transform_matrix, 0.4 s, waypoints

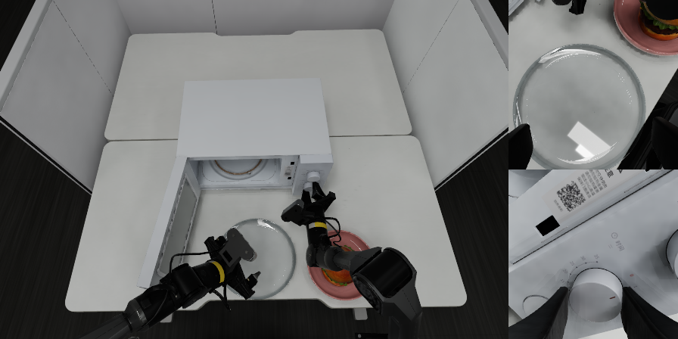R 445 -152 111, 97 -3 -24, 18 -56 81, 39. L 217 53 204, 35 -46 -82, -80 -61 0, 89. Camera 58 17 995, 46 1 -89, -2 -100 -2
right matrix: 0.156 0.179 0.971 0.445 0.829 -0.558 -0.030 -0.152 0.537 0.810 -0.236 0.111; gripper: 0.039
left matrix: 0.495 -0.796 0.348 0.217 -0.652 -0.605 -0.458 0.053 0.575 0.000 -0.818 0.204; gripper: 0.089

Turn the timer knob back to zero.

right matrix: 0.132 0.199 0.971 0.444 0.876 -0.481 -0.020 -0.149 0.463 0.854 -0.238 0.110; gripper: 0.035
left matrix: 0.494 -0.797 0.347 0.217 -0.652 -0.604 -0.458 0.053 0.575 0.000 -0.818 0.204; gripper: 0.090
